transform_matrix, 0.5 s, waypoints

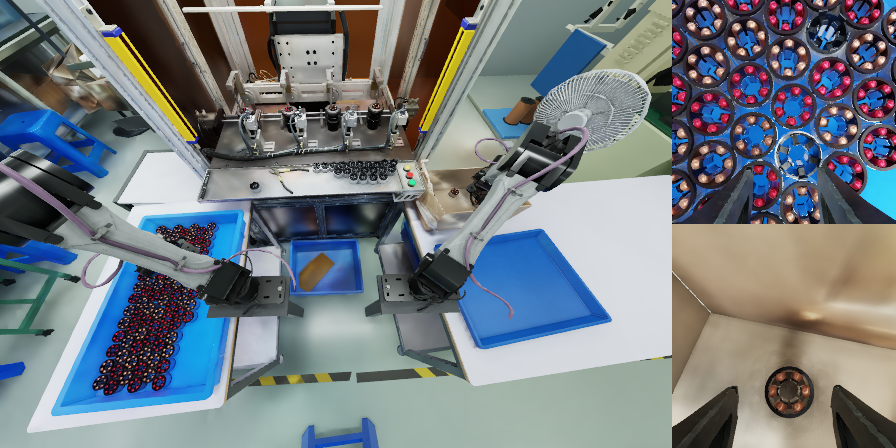R 378 -631 -72, 26 -60 -76, -92 -40 1, 52. L 126 512 -65, 29 43 -86, 85 -52 3, 35. Camera -87 0 565, 47 -1 -88, -2 -100 1
right matrix: 0.305 -0.917 0.257 0.378 -0.693 -0.399 -0.601 -0.631 0.653 0.005 -0.757 -0.072; gripper: 0.052
left matrix: 0.435 0.853 0.287 0.126 0.740 -0.520 0.425 0.512 0.512 0.027 -0.858 -0.065; gripper: 0.035

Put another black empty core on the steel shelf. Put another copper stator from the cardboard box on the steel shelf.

right matrix: 0.305 -0.917 0.257 0.378 -0.693 -0.399 -0.600 -0.631 0.653 0.005 -0.757 -0.072; gripper: 0.051
left matrix: 0.363 0.900 0.241 0.139 0.754 -0.436 0.492 0.516 0.548 0.003 -0.837 -0.078; gripper: 0.034
